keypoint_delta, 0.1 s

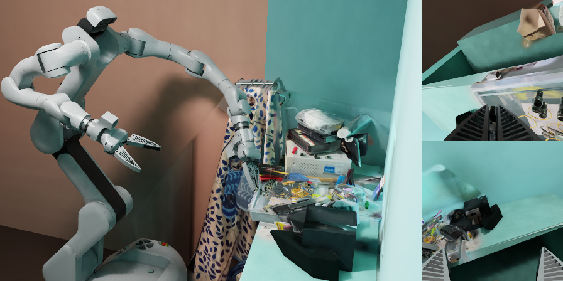R -219 615 1504, 87 38 -31, -43 28 -86, 119. L 172 801 1662, 17 75 -64, 65 40 64, 9. Camera 916, 0 34 94, 100 0 0

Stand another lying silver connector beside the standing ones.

L499490523515489494516498502
